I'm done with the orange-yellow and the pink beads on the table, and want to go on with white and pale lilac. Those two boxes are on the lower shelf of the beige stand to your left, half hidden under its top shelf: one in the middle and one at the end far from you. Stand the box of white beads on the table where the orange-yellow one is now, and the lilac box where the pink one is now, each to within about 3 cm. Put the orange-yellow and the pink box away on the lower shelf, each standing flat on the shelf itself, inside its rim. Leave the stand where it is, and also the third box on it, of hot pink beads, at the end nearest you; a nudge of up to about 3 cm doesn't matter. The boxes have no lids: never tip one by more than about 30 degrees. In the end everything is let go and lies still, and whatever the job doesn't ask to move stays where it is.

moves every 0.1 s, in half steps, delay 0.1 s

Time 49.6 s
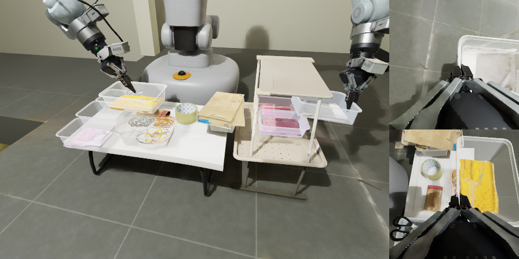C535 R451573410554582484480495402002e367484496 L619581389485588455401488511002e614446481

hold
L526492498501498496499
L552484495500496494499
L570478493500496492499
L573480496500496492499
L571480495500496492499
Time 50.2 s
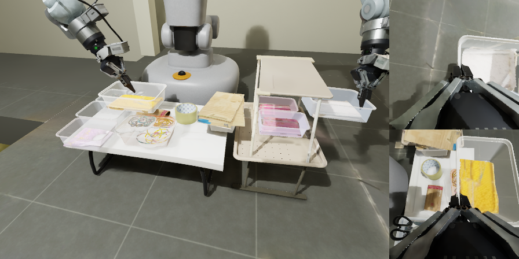C535 R451572410554582484480495402002e366484496 L631577388490589455401493508002e614445481

L568470493500498492499
L567460496500498492499
L544424493497498495499e503466530
L519396493493498498499e500444541
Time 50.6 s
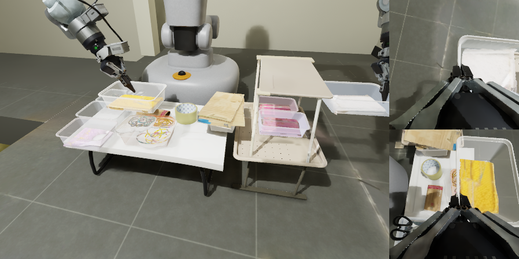C535 R451572410554582484480495402002e366484496 L644568388496589455400499506002e613441483

L487388491492500500499
L472398497494502501499
L451436502494506501499
L436466501494508501499
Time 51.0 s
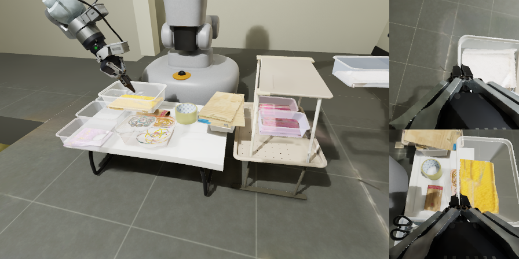C535 R451572410554582484480495402002e366484496 L640546385496586449400500507002e611429489

L421492505497508503499
L419496499497508503499e499484519
L421498499499508502499e502490516
L420500495500506502499
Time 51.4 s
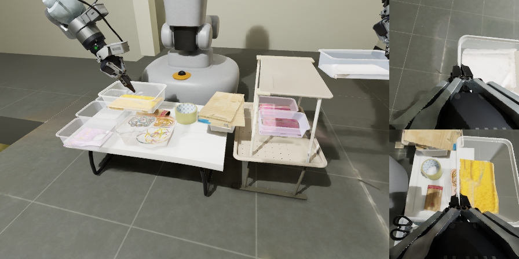C535 R451572410554582484480495402002e366484496 L628545385493585447401499511002e609424491

L418502494
L419500489500506502499
L420506493502506501499
L423506490
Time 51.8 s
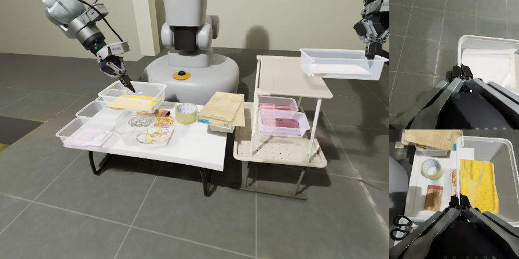C535 R451572410554582484480495402002e366484496 L612544382492585447401499514002e608423491

L421504491502504501499
L421504491e502508491
L423506490502504500499e501510489
L419506491
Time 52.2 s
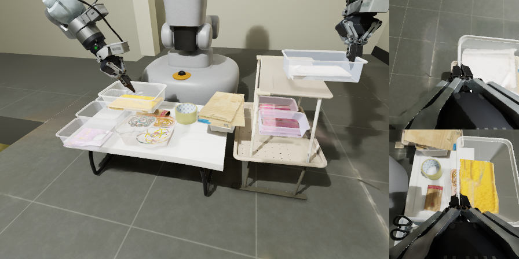C535 R451572410554582484480495402002e366484496 L597544379491585448401500516002e607422489

L422506493502504501499
L421504491504506501499
L423504488502506501499
L425504488
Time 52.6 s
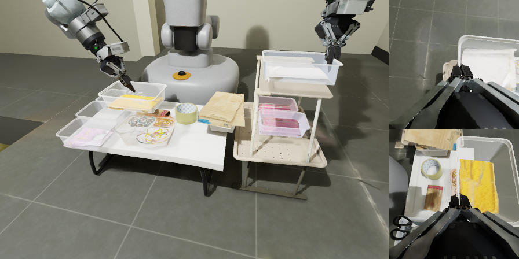C535 R451572410554582484480495402002e366484496 L584545377490586450402499518002e605423485

L423506490502504500499
L423504490
L425504490502504500499e482504469
L425504490e482506467
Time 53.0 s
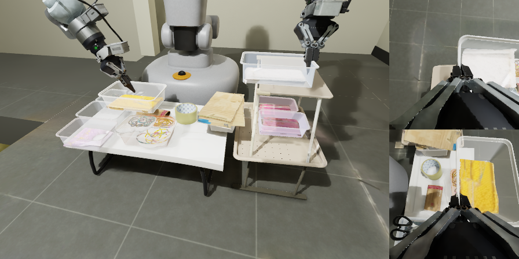C535 R451572410554582484480495402002e366484496 L568545374490586451402499519002e600422477

L423504490502504501499
L423502490
L427504489502504500499
L427504489
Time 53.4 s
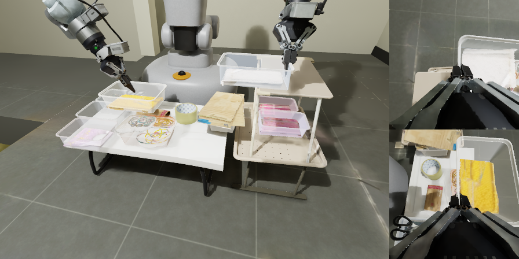C535 R451572410554582484480495402002e366484496 L554546372488587452402499521002e594422471

L429502487502504500499
L428502485
L430502484502504500499
L431506486e469512466
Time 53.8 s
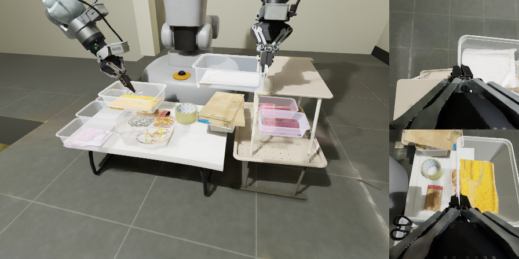C535 R451572410554582484480495402002e366484496 L539546369488588454403499524002e586422463

L430508484502502500499e471518466
L429510489
L446530489500504500499
L463552491
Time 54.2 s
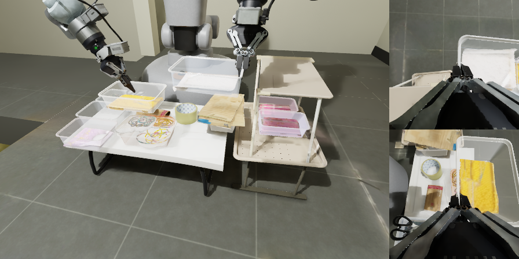C535 R451572410554582484480495402002e366484496 L527548367487588455403499525002e580424457

L485572498504502499499
L493572498e497552470
L499564494e504552476
L500542498
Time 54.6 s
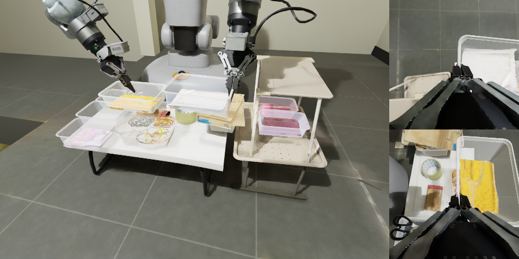C535 R451572410554582484480495402002e366484496 L523563366487589456403499526002e575432450

L500532498
L499530496
L500534500
L498528499
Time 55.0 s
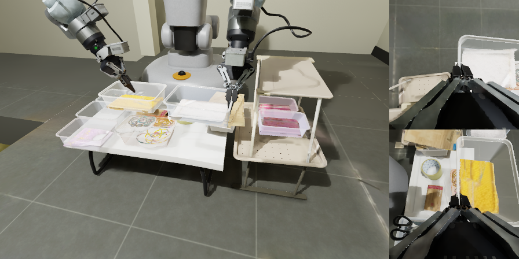C535 R451572410554582484480495402002e366484496 L524568366487589456403499526002e575437448

L497522497
L496518499e505520495
L498514499e507518496
L502514500
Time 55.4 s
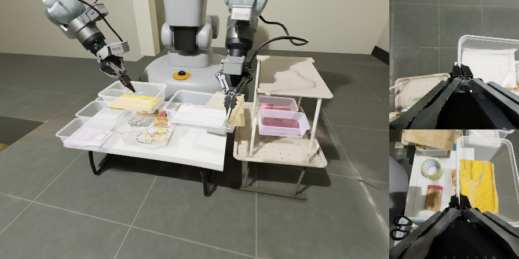C535 R451572410554582484480495402002e366484496 L523573366487589456404499526002e574440446

L504516499
L501514498
L498508499
hold
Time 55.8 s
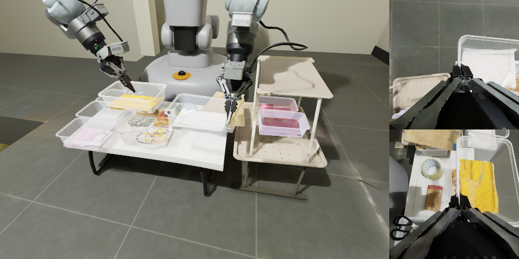C535 R451572410554582484480495402002e366484496 L524575366488589457403499526002e574442446

hold
hold
hold
L500526500500500498499
L500552500
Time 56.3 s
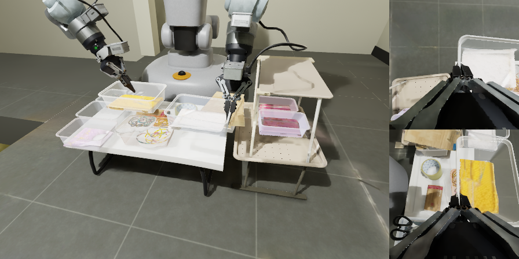C535 R451572410554582484480495402002e366484496 L523577365487589456403499526002e573444444

L501572504501500496499
L502572500499500494499
L500564498
L502558500
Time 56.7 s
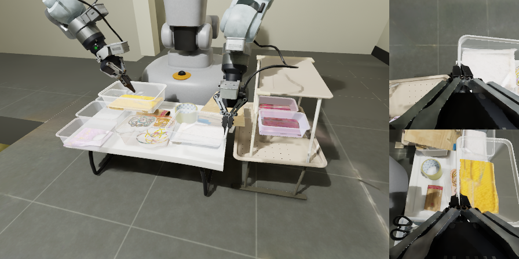C535 R451572410554582484480495402002e366484496 L523589366490589456403502526002e569451441

L501556498500500498499
L500550498
L500542500
L504524507
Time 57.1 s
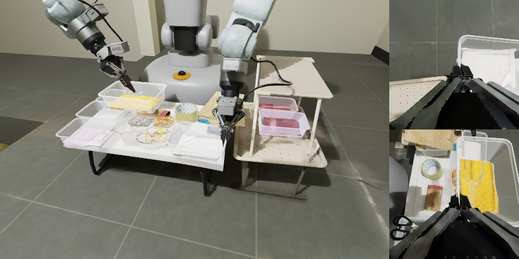C535 R451572410554582484480495402002e366484496 L523601366491589456403503526002e566459439

L504512517
L506506523
L513504526
L510502516500498498527
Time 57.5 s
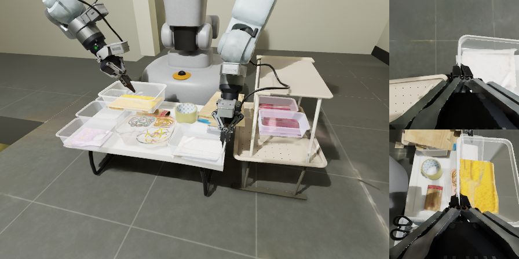C535 R451572410554582484480495402002e366484496 L523602369490589455404503526002e566460438

L506502507500498498527
L503502503500500500522e511504503
L501502504502500500508e511504503
L506504507
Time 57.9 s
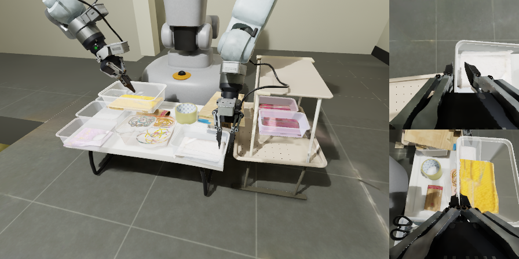C535 R451572410554582484480495402002e366484496 L523602370491589455403503526027e567460439

L505502505
L505502503
hold
L506472517
L506442532
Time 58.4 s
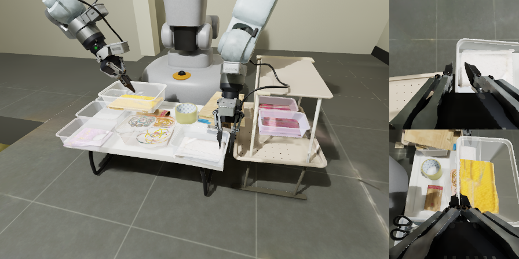C535 R451572410554582484480495402002e366484496 L525601371492589455403504525027e569458440

L483416539499500502513
L462410545501502504513
L440408542501502506510
L430410534500500506500
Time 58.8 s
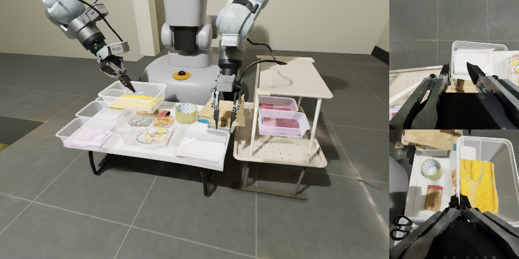C535 R451572410554582484480495402002e366484496 L520583378490589455403502525039e574447444

L424412533500502508500
L424412535500502508500e513466517
L427426530500500508500e512480514
L429440530500500508500
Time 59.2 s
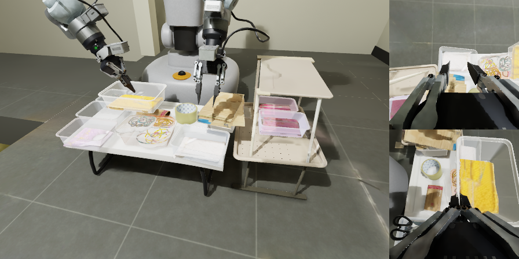C535 R451572410554582484480495402002e366484496 L507568383487588454403498524040e575439447

L434458525500500508500
L431466521499502511500
L434478523499500511500e502522491
L437486522499500511500e503532489
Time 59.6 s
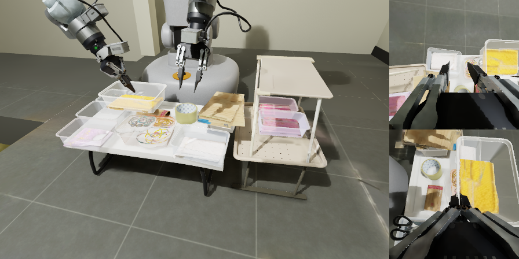C535 R451572410554582484480495402002e366484496 L494560388481587454403492524040e574438447

L456494515500500508500
L467498510500500506500
L465498509500500506500
L466500513500500506500e504532491
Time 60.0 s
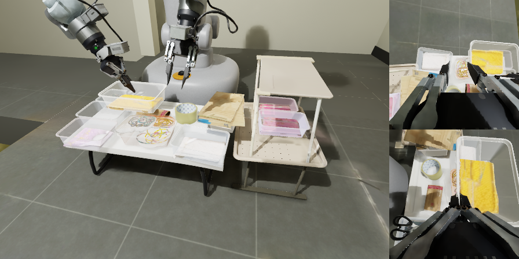C535 R451572410554582484480495402002e366484496 L486559390477585453404487523040e574442446

L471500509e509536494
L480502509501500504500
L481498505499500504500
L482498502
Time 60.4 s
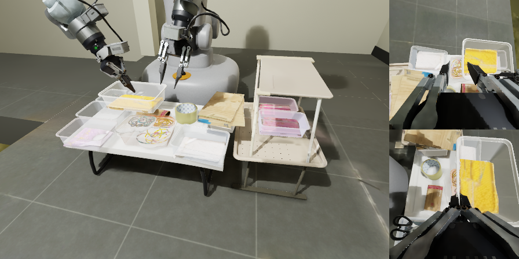C535 R451572410554582484480495402002e366484496 L481559392475584453404484523040e574447444

L479500507501500504500
L481498505e507526496
L486500503499500504500e510528498
L494500500
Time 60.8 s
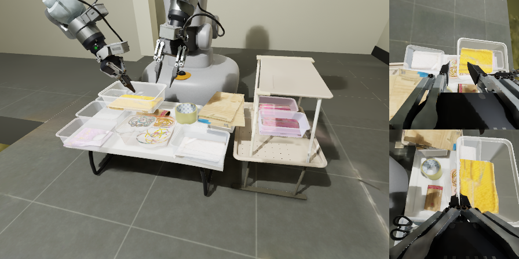C535 R451572410554582484480495402002e366484496 L478559393473584453404482522040e574449443

hold
hold
hold
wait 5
L493518489
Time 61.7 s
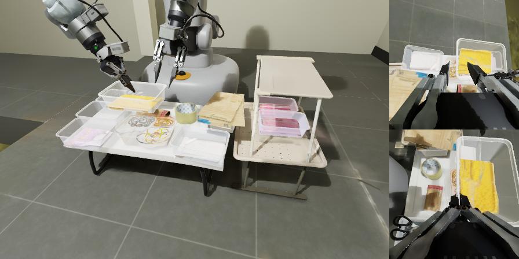C535 R451572410554582484480495402002e366484496 L477559393472583452404481522040e574451443

L487536481
L485546473502502500500
L486546470
L493538473e485534489
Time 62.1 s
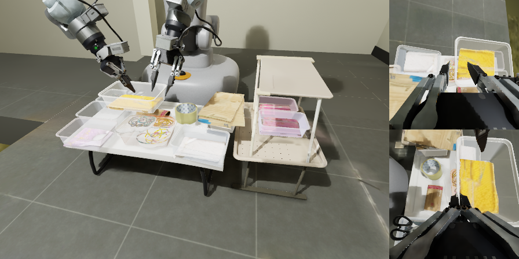C535 R451572410554582484480495402002e366484496 L474566389471584454405480524040e571455441

L495532481e490532492
L497516488500498500460
L499504494500500500460
L497498497500500500471
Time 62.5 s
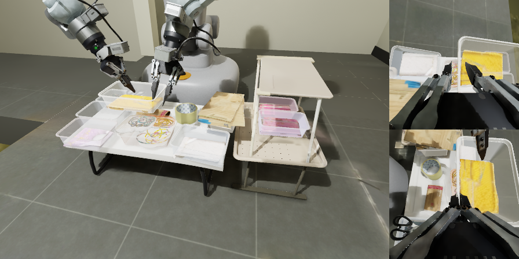C535 R451572410554582484480495402002e366484496 L473570387471584454405480523010e569459440

L500500498500500498490
hold
hold
hold
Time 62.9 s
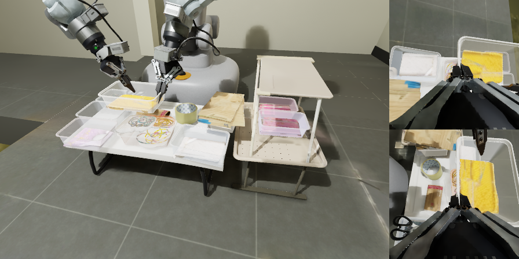C535 R451572410554582484480495402002e366484496 L473571387472584454405481523002e569459440

R502500500500500500533
R502500500500500500533
R502500500500500500527
R502500500500500500510
hold
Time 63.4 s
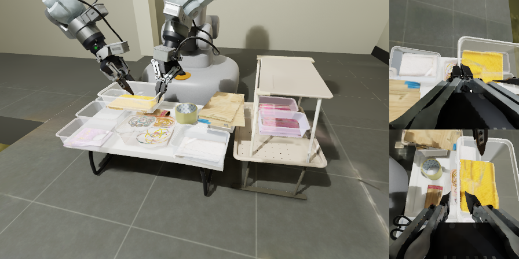C535 R451572410554582484480495402033e366484496 L473570387472584453405481523002e569459440

hold
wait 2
R483476504
R467452510
R470458503
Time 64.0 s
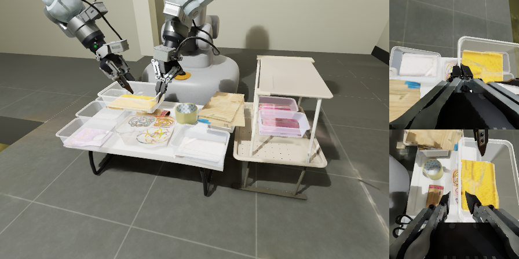C535 R449570411554583485480495402034e366483497 L473570387472584453405481523002e569459440

R470462505 L529492491
R463460515 L556486484
R453454512 L566486482
R454468514500502502540 L564480484
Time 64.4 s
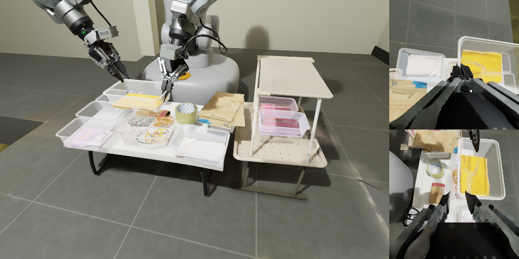C535 R443561412555582485480495402034e362478502 L479568385472584454405481524002e574457442

R454482515500502502540 L562470485
R463482515500500500540 L552466487502502501499
R451478518500500500529 L547472490
R439474521500500500518 L545472489
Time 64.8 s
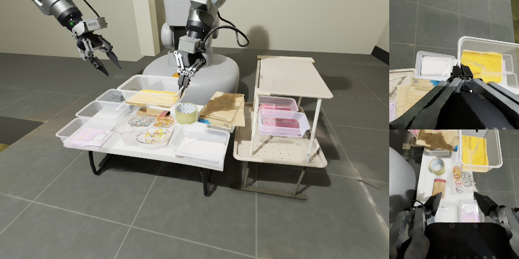C535 R434556416555582485480495402083e358475508 L493562381472584455405481523002e585453448

R441476519500500500509 L535478493
R467488510 L535476493
R488496503 L535478493
L535478491
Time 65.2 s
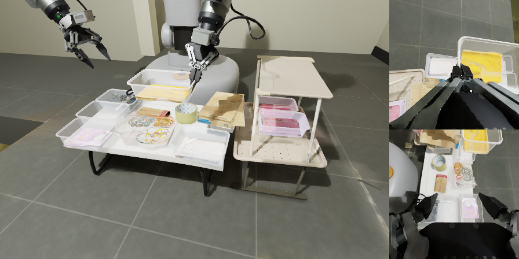C535 R426553418555582485480495402091e356473513 L499558379472584455405481524002e590451452

L520488497
L516490498502500501499
L515492501
L519488495
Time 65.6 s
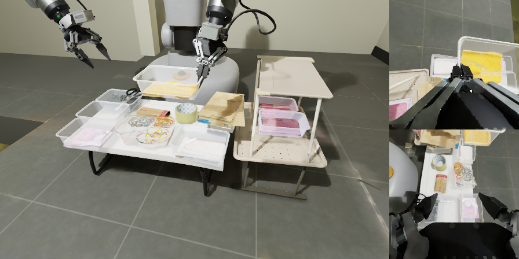C535 R426552418555582485480495402091e356473513 L504555378471585455405480523002e594450455

L516492496
L514492497
L514494497
L514492497
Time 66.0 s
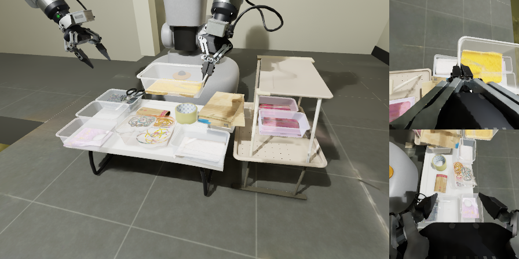C535 R426553418555582485480495402091e356473513 L507553377471585456405480523002e596450457

L512494497
L506496499
hold
hold
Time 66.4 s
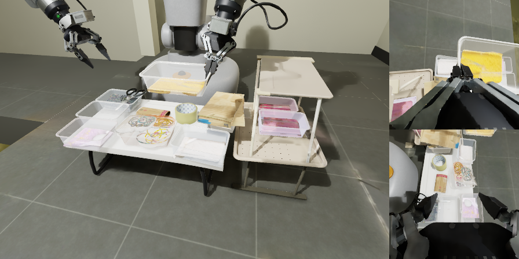C535 R426553418555582485480495402091e356473513 L509552377471585455405480523002e598450459

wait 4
L529494493
L556488484502498500499
L568486477500494500499
L565484478500494500499
L569486481
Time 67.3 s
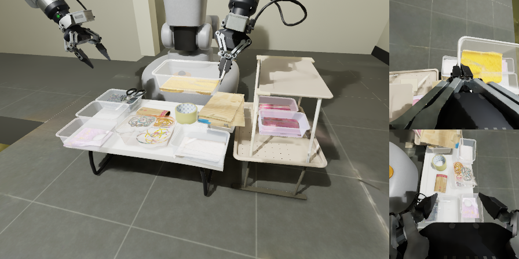C535 R426553418555582485480495402091e356473513 L519550375472585456405480522002e602450463

L569484479500496500499
L571488480
L572490482500496500499e519492528
L572492482e515488525
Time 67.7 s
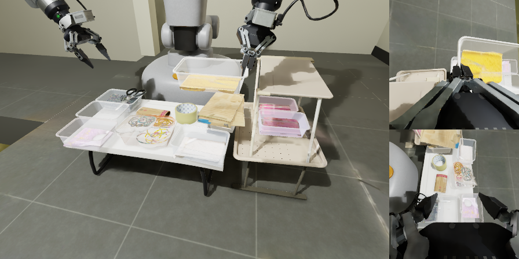C535 R426553418555582485480495402091e356473513 L532548371473585456404480520002e608451470

L572494482
L574496484
L575498486
L573496486
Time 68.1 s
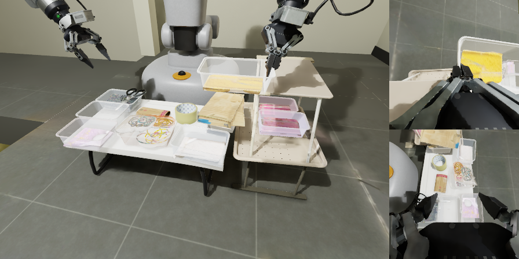C535 R426553418555582485480495402091e356473513 L548547368473586456404480520002e612450475

L575498486e506488517
L575498486e503480512
L577498485
L575498486
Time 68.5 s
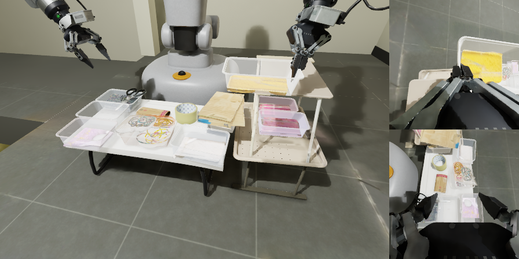C535 R426553418555582485480495402091e356473513 L561547366473585456404480520002e613449479

L575500486
L575500486e496482501
L577498487e491474496
L579496485
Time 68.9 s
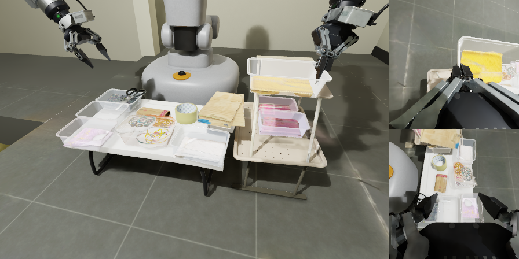C535 R426553418555582485480495402091e356473513 L575547365472585456404479519002e614449480

L578496483
L577498485
L577502487e481476480
L578502489e475470473
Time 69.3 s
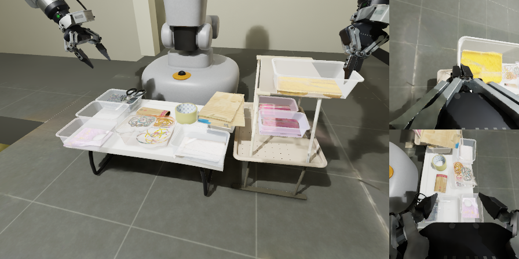C535 R426553418555582485480495402091e356473513 L589547362472585456404479520002e613447480

L582496488
L581496486501496498499
L578500491
L579500495e482494476
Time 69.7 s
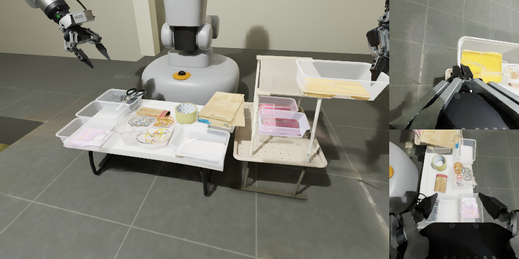C535 R426553418555582485480495402091e356473513 L603547361473586456404479518002e610444476

L578502499e482494476
L580502507
L579502511500496498499
L576504514
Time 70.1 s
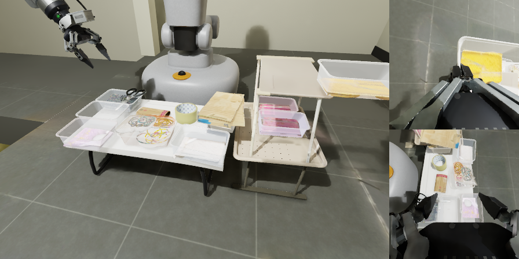C535 R426553418555582485480495402091e356473513 L620547362473586456404479518002e608445472

L575510519
L573514521499496496499e498514492
L571516521499496496499e498514492
L553536524
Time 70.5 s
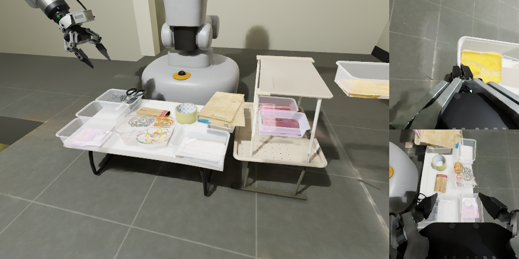C535 R426553418555582485480495402091e356473513 L632550366474586456403479516002e609449472

L540552521499498494499
L533558525
L517560520499500496499
L515564519
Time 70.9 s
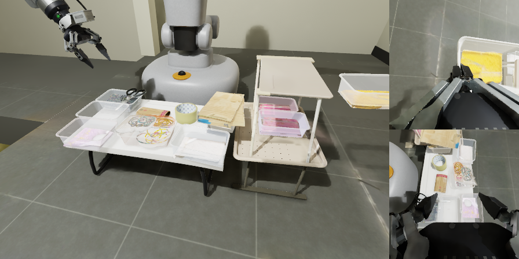C535 R426553418555582485480495402091e356473513 L640559371478586455403483515002e610454471

L513568519499500496499
L514568521499500494499
L511568520
L510568522499500496499
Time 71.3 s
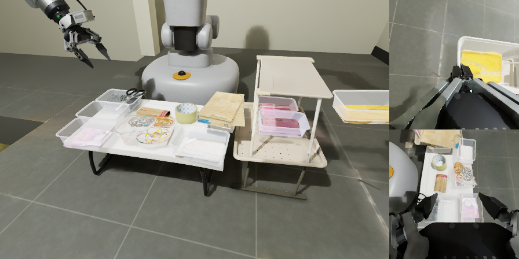C535 R426553418555582485480495402091e356473513 L642575375480586454402486516002e610461470

L511568518
L503568512499500496499
L501566512
L499540502499500496499
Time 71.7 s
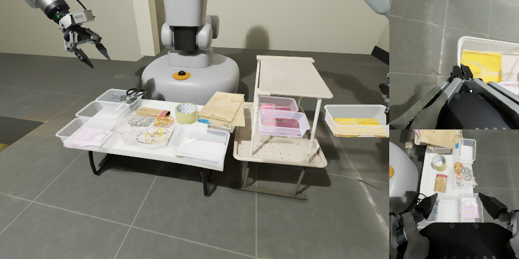C535 R426553418555582485480495402091e356473513 L644587379482587454402488516002e609467468

L498530500
L491530496
L489534499
L495526495
